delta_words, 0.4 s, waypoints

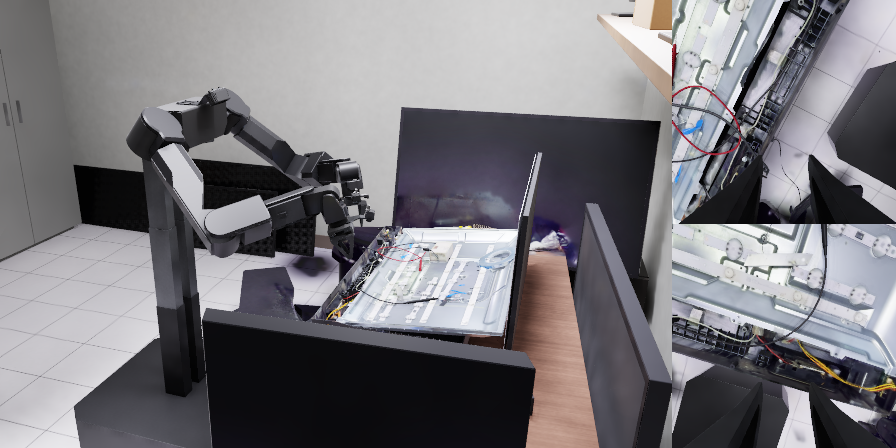R 37 679 1623, 32 95 -4, -3 -3 -100, 35. L 61 682 1868, 14 96 -24, -98 10 -16, 35. Base. Camera 875, 0 34 94, 100 0 0

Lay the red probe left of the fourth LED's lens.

R close 1 L right 0 close 1 B520501500
